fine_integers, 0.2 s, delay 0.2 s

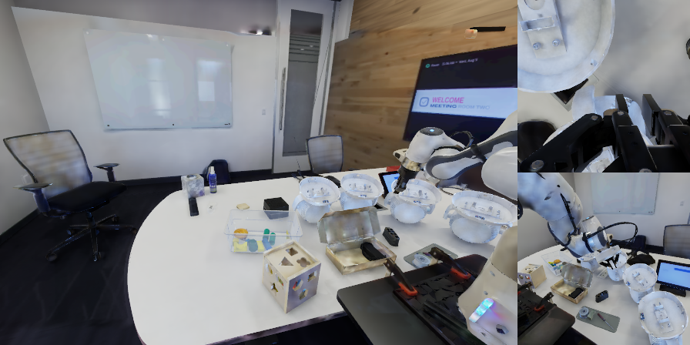R 545 -315 234, 35 -22 -91, -59 71 -40, 21. Camera -150 634 655, 89 -29 -35, -29 -96 3
54526,-31451,23362,-10006,26555,-4886,2088

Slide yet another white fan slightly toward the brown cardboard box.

56784,-24789,23766,-10770,26526,-4955,2007
